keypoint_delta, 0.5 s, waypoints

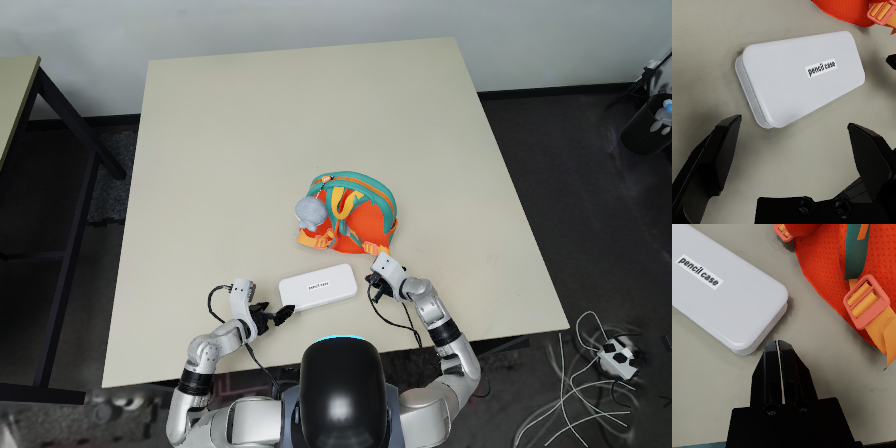R 83 941 320, -66 62 42, 54 1 84, 0. L -144 926 244, 53 60 60, 83 -52 -21, 81. Camera 1004, 0 89 45, 100 0 0

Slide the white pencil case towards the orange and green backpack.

R504496503503500503504501503 L499496504503495500496498505
